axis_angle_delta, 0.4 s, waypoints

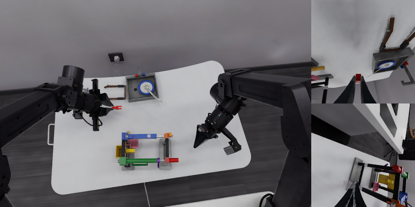R 231 -151 102, -53 61 -59, -16 61 78, 0. L 403 114 80, 11 -50 -86, 98 -6 16, 7. Camera 135 -7 743, 37 -5 -93, -13 -99 0

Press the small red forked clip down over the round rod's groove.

right position: 1.6 -1.5 -0.5; rotation: 0.07 0.66 -0.75 23.8
left position: -4.0 -4.5 6.2; rotation: -0.02 -0.52 -0.85 41.0; gripper: 0.0
